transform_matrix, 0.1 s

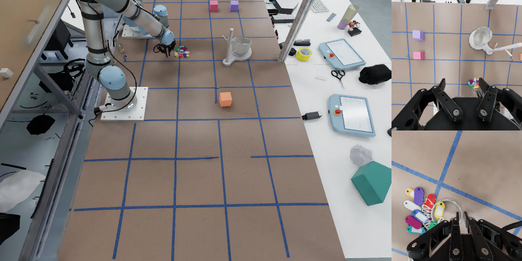R 229 53 13, 0 0 -100, -91 -41 0, 17. L 506 257 391, 12 -1 -99, 4 -100 2, 88. Camera 424 -1117 998, 0 49 -87, 100 -1 -1
right matrix: 0.407 -0.914 0.000 0.229 -0.914 -0.407 -0.001 0.053 0.001 0.000 -1.000 0.013; gripper: 0.017
left matrix: 0.992 0.037 0.118 0.506 0.038 -0.999 -0.012 0.257 0.118 0.016 -0.993 0.391; gripper: 0.088

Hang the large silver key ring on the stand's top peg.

right matrix: 0.407 -0.914 0.000 0.229 -0.914 -0.407 -0.002 0.053 0.002 0.001 -1.000 0.013; gripper: 0.000
